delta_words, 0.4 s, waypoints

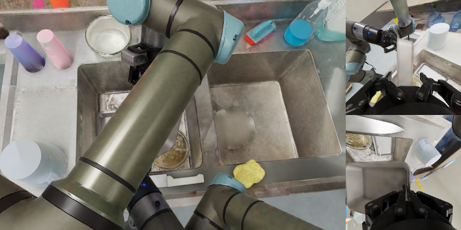R -121 621 105, -52 47 71, -84 -43 -33, 5. L -38 609 223, -12 76 -63, -73 36 58, 88. Camera 1175, 4 95 32, 100 -4 0

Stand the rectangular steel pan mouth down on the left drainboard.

R right 0 close 5 L left 4 down 18 near 16 tipaway 0 close 1
